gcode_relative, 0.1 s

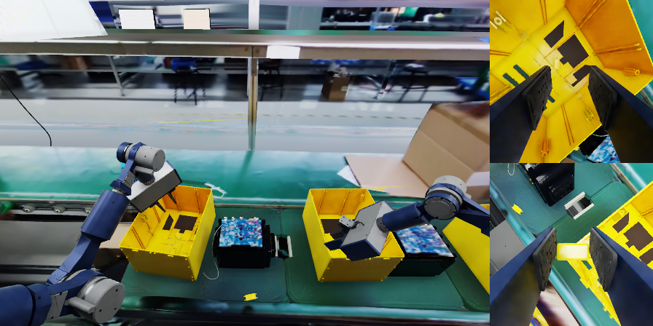R 485 -262 230, 28 38 -88, 78 -63 -2, 32. L 638 267 215, 27 -5 -96, 65 -73 22, 37. Base. Camera 115 0 854, 76 0 -65, 0 -100 0

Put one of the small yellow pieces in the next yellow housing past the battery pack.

T1 G91 G1 X0.0 Y0.0 Z0.0 A0.0 B0.0 C0.0 S28.2
T2 G91 G1 X0.0 Y0.0 Z0.0 A0.0 B0.0 C0.0 S37.4
